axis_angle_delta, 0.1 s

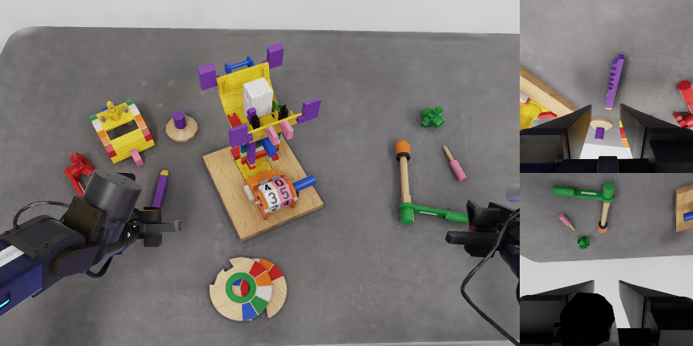R 235 -312 232, 82 0 -57, 2 100 4, 28. L 273 183 81, 53 -9 -84, 1 99 -10, 30. Camera 8 -2 700, 51 -2 -86, 0 -100 2

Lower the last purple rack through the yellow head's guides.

right position: 0.0 0.0 0.0; gripper: 2.9
left position: 0.0 0.3 -1.2; rotation: 0.83 -0.02 -0.56 3.7; gripper: 3.1
